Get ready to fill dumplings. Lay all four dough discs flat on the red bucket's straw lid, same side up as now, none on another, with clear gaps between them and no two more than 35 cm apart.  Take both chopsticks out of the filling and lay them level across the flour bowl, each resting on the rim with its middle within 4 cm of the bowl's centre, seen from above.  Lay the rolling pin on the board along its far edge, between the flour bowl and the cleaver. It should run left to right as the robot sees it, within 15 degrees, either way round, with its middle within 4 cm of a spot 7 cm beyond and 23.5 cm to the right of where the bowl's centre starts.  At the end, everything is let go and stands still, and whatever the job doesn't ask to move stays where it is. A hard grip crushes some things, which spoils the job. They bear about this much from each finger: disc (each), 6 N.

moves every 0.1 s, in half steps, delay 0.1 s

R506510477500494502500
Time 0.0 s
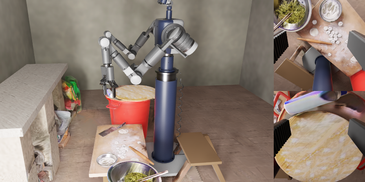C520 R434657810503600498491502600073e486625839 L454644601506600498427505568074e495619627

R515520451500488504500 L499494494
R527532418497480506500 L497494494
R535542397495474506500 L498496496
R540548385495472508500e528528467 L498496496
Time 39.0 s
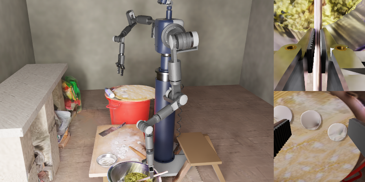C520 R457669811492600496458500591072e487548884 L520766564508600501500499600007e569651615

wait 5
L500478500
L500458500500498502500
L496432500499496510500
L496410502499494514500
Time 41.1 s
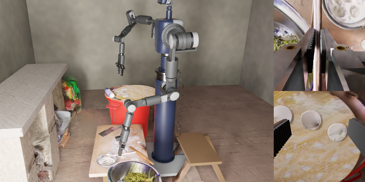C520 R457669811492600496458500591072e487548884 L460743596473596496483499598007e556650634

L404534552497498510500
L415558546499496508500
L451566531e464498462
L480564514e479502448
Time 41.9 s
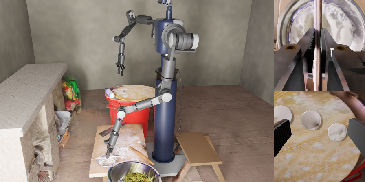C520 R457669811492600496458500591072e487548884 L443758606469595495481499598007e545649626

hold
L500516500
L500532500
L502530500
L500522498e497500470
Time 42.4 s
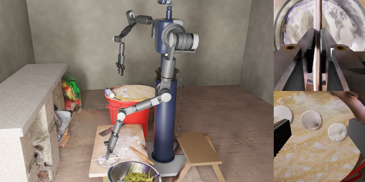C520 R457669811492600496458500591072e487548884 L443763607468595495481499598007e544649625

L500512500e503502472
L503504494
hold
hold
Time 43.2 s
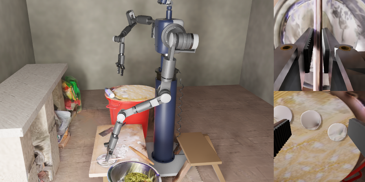C520 R457669811492600496458500591072e487548884 L443764606468595495481499598022e544649621

hold
hold
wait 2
L508476503
L518454504
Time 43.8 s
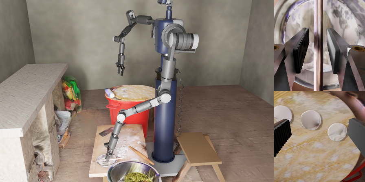C520 R457669811492600496458500591072e487548884 L443762605468595494481500598024e546650622

L537446510504482500506
L555446516508466497506e560510524
L564466525517446496511e549506531
L566480521519434494509
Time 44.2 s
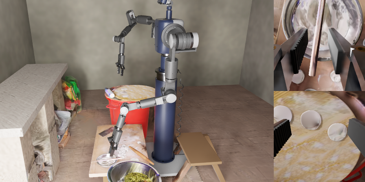C520 R457669811492600496458500591072e487548884 L453751608472596493456494590030e555651629

L570488527519430492513
L567490531521428494510e527496549
L569492531521428494514e533496534
L572492522519432492510
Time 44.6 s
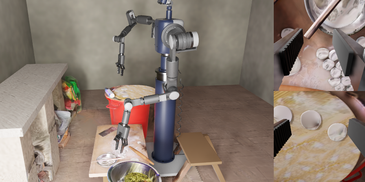C520 R457669811492600496458500591072e487548884 L468749612481598494415487551043e561650640

L570490527521430492514
L570490525521428494510e531492531
L570490527519428494514e546500503
L574492520517432492510
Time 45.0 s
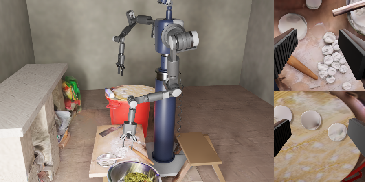C520 R457669811492600496458500591072e487548884 L483746618489599500401489495056e567648647

L570494521519432492514
L568494521521430492510e551498497
L573510518517442494512e559496494
L577526512511454495508
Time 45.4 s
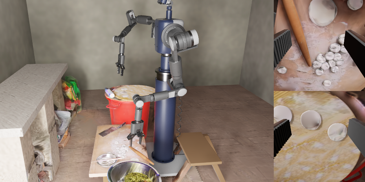C520 R457669811492600496458500591072e487548884 L497746623492599510415498447069e577647648

L567542511506474497506
L555550510502494498500e555500470
L532530503e538504464
L517510494
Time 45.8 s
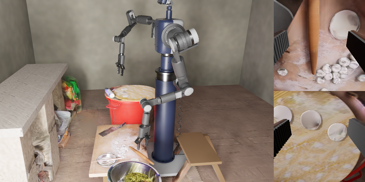C520 R457669811492600496458500591072e487548884 L509754624492599511422501437072e585646646

L502500500
hold
hold
hold
L497526506500502500467
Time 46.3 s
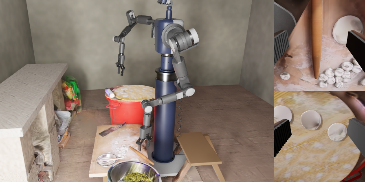C520 R457669811492600496458500591072e487548884 L508754623492599511422501437072e587647644

L497554514500504500467
L501560512500504498475e499512452
L499556508500502500494e502514440
L504552496
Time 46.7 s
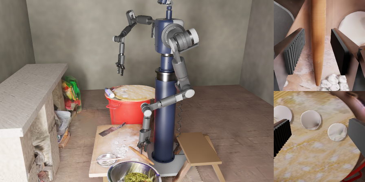C520 R457669811492600496458500591072e487548884 L507765626491599511421500438036e586648639

L506548499
L502526498500500498482e495506469
L500506498500500498482e501504474
L500500496498502500488
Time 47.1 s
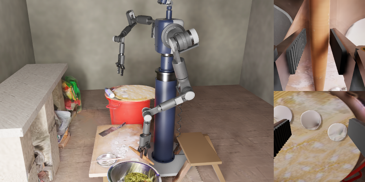C520 R457669811492600496458500591072e487548884 L508771626492599511421501439023e585649633

hold
hold
hold
L500500500500500500506
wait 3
L500478500
L498456500
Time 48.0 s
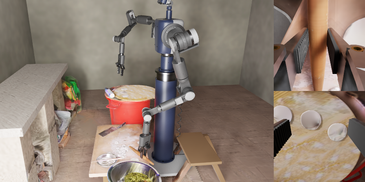C520 R457669811492600496458500591072e487548884 L508770626493599511421501439023e586649632

L489436511e522498480
L482422520e519500476
L437442528497512508500
L395464541497522514500
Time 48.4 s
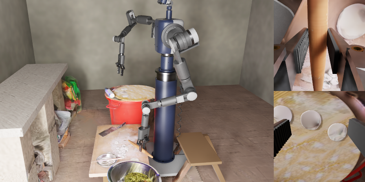C520 R457669811492600496458500591072e487548884 L502756630491599511420499441023e585650630

L375480545494526516500e425516470
L369492543494526516500e416514461
L367496539492528515500
L367496539492526517500
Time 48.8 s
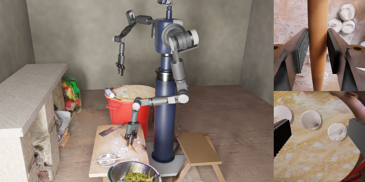C520 R457669811492600496458500591072e487548884 L475754639482598509410488458023e570652626

L367496543494526517500e400498478
L369498543494526516500e394492475
L366496536492526515500
L368496537492526515500
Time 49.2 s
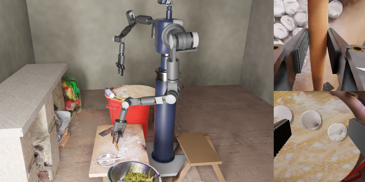C520 R457669811492600496458500591072e487548884 L448755647472596509406475477023e549651623

L384512532495522514500
L401528524497518512500
L428546513497510506500e399460504
L451558503e396450513
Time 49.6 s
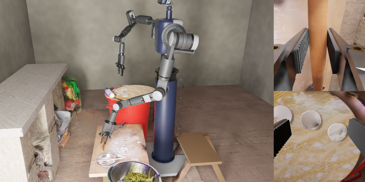C520 R457669811492600496458500591072e487548884 L428761654465593511406466489023e529644625

L470544495
L484524498
L492518501
L498516500
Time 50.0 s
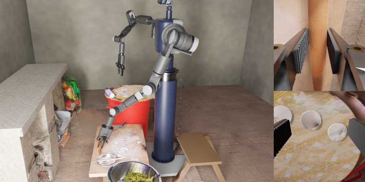C520 R457669811492600496458500591072e487548884 L424769653466593511406467490023e515638627

L500510500
hold
hold
hold
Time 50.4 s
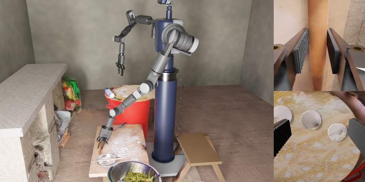C520 R457669811492600496458500591072e487548884 L424770653466593511406467490023e512635629

hold
L500500498500500500514
L500500498500500500510
L502500500500500500507
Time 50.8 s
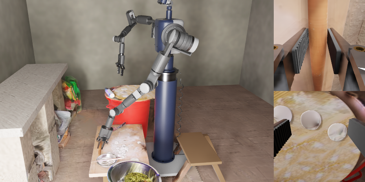C520 R457669811492600496458500591072e487548884 L424770653466593511406467490032e512635629

hold
hold
hold
L508476497
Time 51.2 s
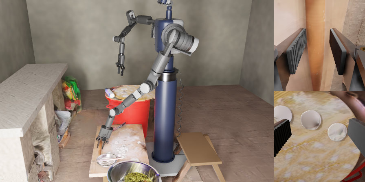C520 R457669811492600496458500591072e487548884 L424770654465593511406467490032e516638627

L519454494
L535444488500510502500
L552442479496524502500
L549462477491548505507
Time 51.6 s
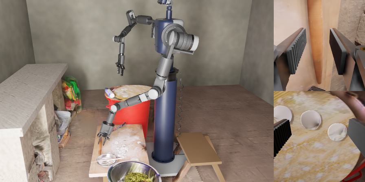C520 R457669811492600496458500591072e487548884 L429757652466593512406466500032e528644619

L540482480487568507507e522502402
L539492470483570506510e504488400
L540492468483572506507
L542494466483574506509
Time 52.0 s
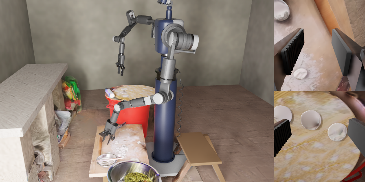C520 R457669811492600496458500591072e487548884 L439755649471593521422464552040e532644601

L540494466483574506507
L540496466485572507510
L537494470485572507507e491476449
L538494468483572506509e496480461
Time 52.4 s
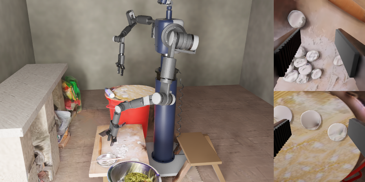C520 R457669811492600496458500591072e487548884 L448754643479595525467470589048e529638586

L539492476485570507507
L539494474485572507510
L539494472485572507507e500488478
L537494474485572507509e511500489
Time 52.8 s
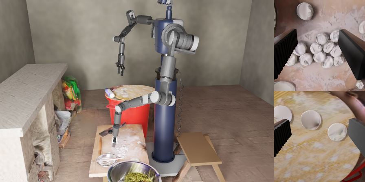C520 R457669811492600496458500591072e487548884 L456752638489597523523480595056e527634578

L542498484487570505507
L540500480485570505510
L537502476485572507508e509500495
L534504477485574507510e520512502
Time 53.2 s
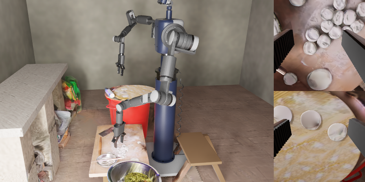C520 R457669811492600496458500591072e487548884 L464752633496598517572491569065e527632575

L542508486487570505507
L546512483487564505508
L553518471487558505506e535512492
L574538461494530501505e573528491
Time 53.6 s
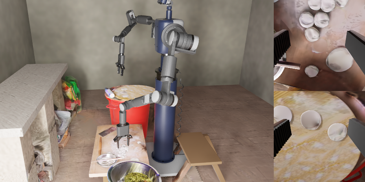C520 R457669811492600496458500591072e487548884 L473755628498600509597500525071e532633574

L598560462
L584560464
L564552468e565526511
L534528485e547522517
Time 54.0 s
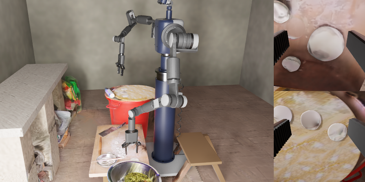C520 R457669811492600496458500591072e487548884 L487766620498600508597500523072e543637572

L518510504
L504500502
hold
hold
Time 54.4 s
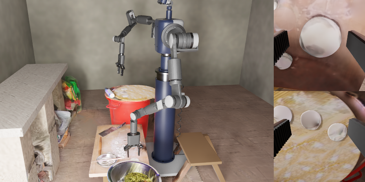C520 R457669811492600496458500591072e487548884 L490767620498600508597499524072e548639574

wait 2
L504514500500494500500
L506528501500486500500
L508536501500490500500
L506538501500496500500e512520535
L504522500e511516525
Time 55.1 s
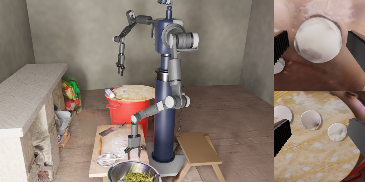C520 R457669811492600496458500591072e487548884 L491774620498600508595500530072e549641577

L503506506
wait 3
L500502500
L498504500
L498506500
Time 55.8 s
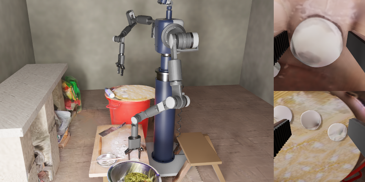C520 R457669811492600496458500591072e487548884 L491775621498600508595499531072e550642580

L498508500
L498504500500500500496
hold
hold
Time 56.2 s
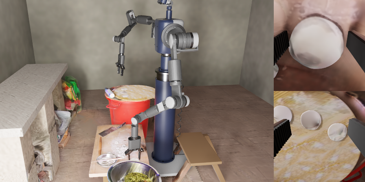C520 R457669811492600496458500591072e487548884 L491776620498600508595499531070e550643580

hold
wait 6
L500496500500500500505
L500492500500500500505
L500498500500500500505
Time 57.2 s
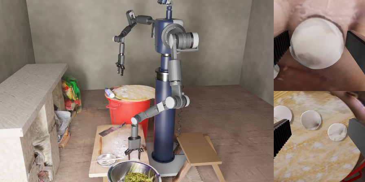C520 R457669811492600496458500591072e487548884 L491775622498600509595499531071e550643580

L500506500
L500504500500500500496
hold
hold
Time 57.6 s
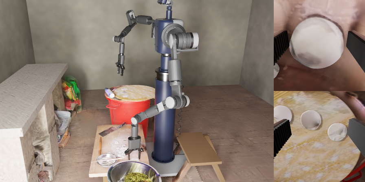C520 R457669811492600496458500591072e487548884 L491776621498600508595499531070e550643580

hold
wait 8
L500502500
hold
hold
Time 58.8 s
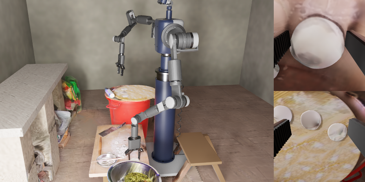C520 R457669811492600496458500591072e487548884 L491776620498600508595499531069e550643580

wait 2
L500496500500500500506
L500492500500500500506
L500498500500500500506
L500506500
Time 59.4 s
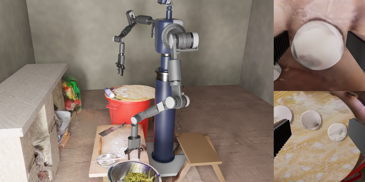C520 R457669811492600496458500591072e487548884 L490775622498600509595500530072e550643580

L500504500500500500496
hold
hold
hold
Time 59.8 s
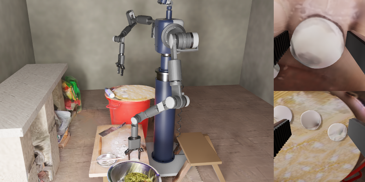C520 R457669811492600496458500591072e487548884 L491776621498600508595499531069e550643580

hold
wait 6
L500500500500500500495
L500500500500500500495
hold
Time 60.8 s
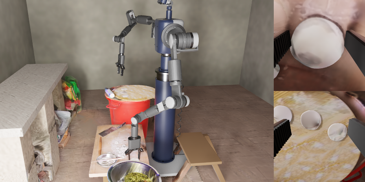C520 R457669811492600496458500591072e487548884 L491776620498600508595500531067e550643580

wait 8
L498502500
hold
L500500500
L500500500
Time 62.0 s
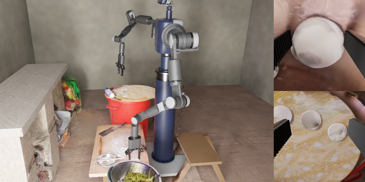C520 R457669811492600496458500591072e487548884 L491776621498600508595499531066e550643580

hold
hold
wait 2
L502498500
L500494500
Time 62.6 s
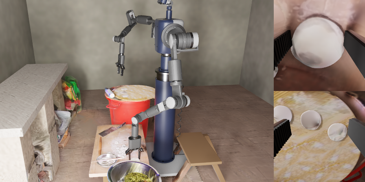C520 R457669811492600496458500591072e487548884 L492775621498600509595499531066e551643580

L500492500
L500490500
L500488498
L498492500
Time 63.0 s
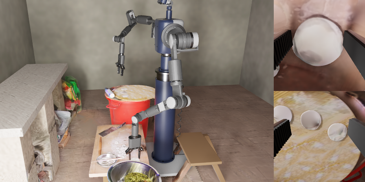C520 R457669811492600496458500591072e487548884 L492773621498600509595499531065e551642579

hold
hold
hold
L500488500500500498510
L500474500500500498510
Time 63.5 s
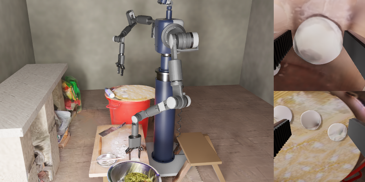C520 R457669811492600496458500591072e487548884 L492772621498600508595499531066e552642578

L498464500500500500509
L498462498
L500490498
L500518500e507508515
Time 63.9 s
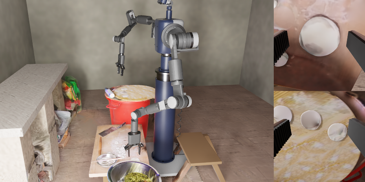C520 R457669811492600496458500591072e487548884 L491766621498600508595499531072e552641576

L500516500e507508515
L502504504
hold
hold
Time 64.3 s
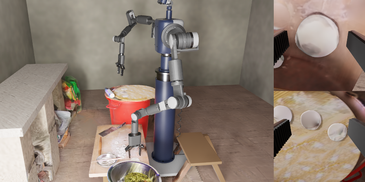C520 R457669811492600496458500591072e487548884 L492769621499600508595498531072e552642578

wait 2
L498512502
L496524504500500502500
L498528504
L500528502
L498516502
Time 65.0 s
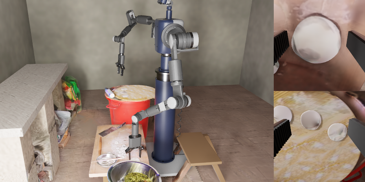C520 R457669811492600496458500591072e487548884 L492774621498600508595499531072e552643580

L498504500
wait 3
L500502500
L498504500
L498504500
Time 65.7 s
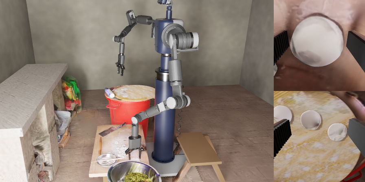C520 R457669811492600496458500591072e487548884 L492775621498600508595499531072e551643581

L500504500
L500504500500500500496
hold
hold
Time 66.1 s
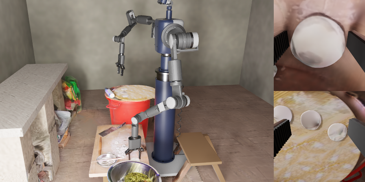C520 R457669811492600496458500591072e487548884 L492776621498600508595499531070e551643581

hold
hold
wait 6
L500500500500500500495
L500500500500500500495
